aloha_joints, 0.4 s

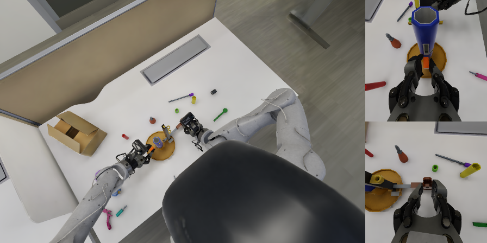R joints -22 -38 -26 -116 18 55 -38, 412 -166 82, 86 12 -49, 13 -99 -1, 22. L joints 8 -45 29 -87 36 -23 17, 392 62 99, 12 -85 -51, -99 -14 -1, 12. Camera 189 17 1007, 24 -18 -95, -61 -79 0
[0.135, -0.794, 0.505, -1.521, 0.633, -0.400, 0.299, 0.10, -0.382, -0.662, -0.461, -2.019, 0.310, 0.962, -0.666, 0.18]

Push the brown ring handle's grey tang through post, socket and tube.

[0.135, -0.794, 0.505, -1.521, 0.633, -0.400, 0.299, 0.00, -0.384, -0.709, -0.464, -2.014, 0.363, 0.992, -0.709, 0.04]
